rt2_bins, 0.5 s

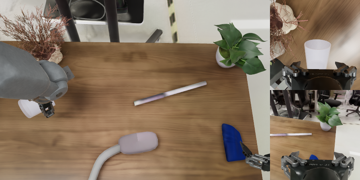R 298 -334 161, 79 23 -57, 26 -96 -3, 102. L 433 373 88, 16 40 -90, -75 -54 -37, 102. Camera 93 27 996, 39 1 -92, 2 -100 0

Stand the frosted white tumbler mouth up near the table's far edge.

0 128 128 128 128 128 128 0 132 140 103 128 128 128 0
